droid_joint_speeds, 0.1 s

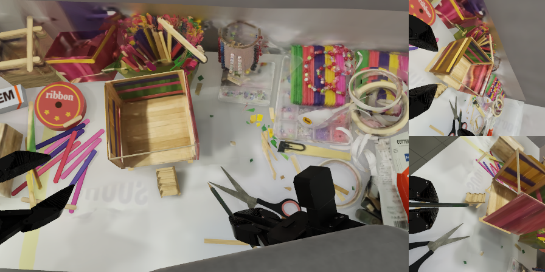R joints 23 -18 13 -146 -27 79 11, 233 -15 103, 28 62 -73, 56 -72 -41, 7. L joints 45 12 38 -148 4 33 -66, 274 266 225, 59 -58 -56, -71 -70 -2, 55. Camera 153 36 897, 28 2 -96, 6 -100 0

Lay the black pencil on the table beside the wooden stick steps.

[-1.17, -0.41, 0.76, 0.16, -0.66, 0.59, -0.55, 1.00, 0.14, 0.32, -0.31, 0.20, -0.12, -0.53, -0.15, 0.52]
